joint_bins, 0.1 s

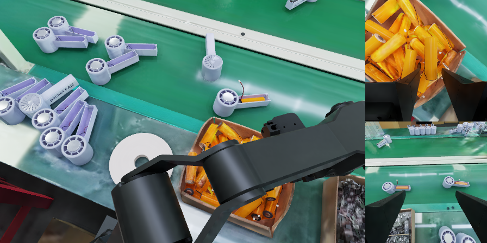R joints 0 70 73 -44 -1 1, 353 -311 279, 75 0 -66, -1 -100 -2, 86. L joints -46 111 92 -71 -13 -86, 280 75 108, 17 16 -97, 64 -77 -2, 36. Camera 58 190 614, 43 18 -88, 38 -92 0

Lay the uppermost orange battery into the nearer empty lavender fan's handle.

128 128 128 128 128 128 255 128 128 126 129 128 128 108
